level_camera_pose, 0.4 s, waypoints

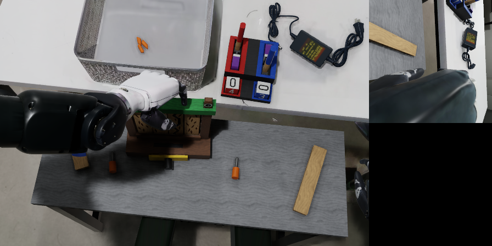R 369 833 218, -31 55 77, 12 -78 61, 21, tips -29 88 166, -31 134 176, -32 98 117, -51 101 113, -69 103 108. L -12 713 291, 35 93 -13, 42 -3 91, 40, tips -12 92 170, -14 149 179, 0 104 118, 20 108 119, 38 109 119. Camera 875, 0 93 36, 100 0 0
R592708305469555577512422561021t500500500i500500500m500500500r500500500l500500500 L497678323535593487542497591040t500500500i500500500m500500500r500500500l500500500

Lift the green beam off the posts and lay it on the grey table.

R592708305468555577512422561028t500501500i500499500 L490683332526597498530494595047
